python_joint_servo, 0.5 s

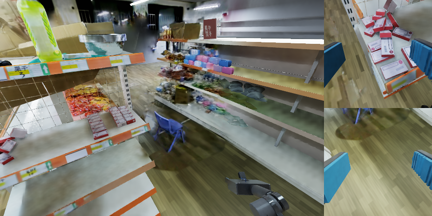R joints 113 -88 73 76 -7 -55 -157, 505 -383 -236, 71 -3 -70, -5 -100 -2, 74. L joints -118 -38 28 -111 -55 124 15, 303 728 146, 80 13 -59, 16 -99 0, 74. Torso joints 111. Base. Head 0 28. Camera 51 5 464, 88 -2 -48, -3 -100 -1
right.servo_j([1.969, -1.538, 1.280, 1.331, -0.129, -0.955, -2.733])
right.gripper.move(0.074)
left.servo_j([-2.053, -0.665, 0.488, -1.942, -0.955, 2.164, 0.270])
left.gripper.move(0.074)
torso.move(0.111)
base.move(0.000, 0.000, 0.000)
head.move(0.000, 0.492)

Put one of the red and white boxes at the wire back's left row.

base.move(0.015, -0.019, -0.035)
